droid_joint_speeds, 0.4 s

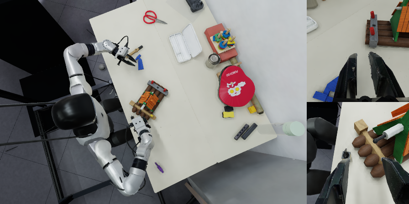R joints -75 -87 85 -34 54 8 36, 197 -61 113, -3 74 -68, 100 9 5, 42. L joints -19 97 -53 10 -84 -28 -50, 286 252 122, 60 -70 -37, -76 -65 0, 16. Camera 240 -160 1040, 7 17 -98, 93 -37 0

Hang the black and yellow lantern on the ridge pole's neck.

[0.54, 0.03, 0.23, 0.13, -0.28, -0.60, -0.37, 0.48, 0.00, 0.00, 0.00, 0.00, 0.00, 0.00, 0.00, 0.79]
